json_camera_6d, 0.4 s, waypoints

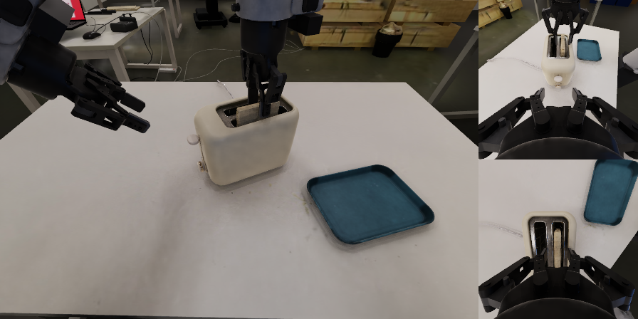R 40 -117 449, 1 70 71, 40 65 -64, 44. L -178 -80 382, 62 33 71, 40 65 -65, 60. Camera 429, -1 -70 -71
{"right": {"position": [0.040, -0.117, 0.449], "rotation": [0.917, -0.289, 0.275, 0.398, 0.654, -0.643], "gripper": 0.044}, "left": {"position": [-0.178, -0.080, 0.382], "rotation": [0.678, -0.682, -0.275, 0.395, 0.653, -0.646], "gripper": 0.060}}

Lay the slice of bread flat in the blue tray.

{"right": {"position": [0.040, -0.117, 0.449], "rotation": [0.917, -0.289, 0.275, 0.399, 0.654, -0.643], "gripper": 0.014}, "left": {"position": [-0.178, -0.080, 0.382], "rotation": [0.679, -0.680, -0.275, 0.394, 0.654, -0.645], "gripper": 0.060}}
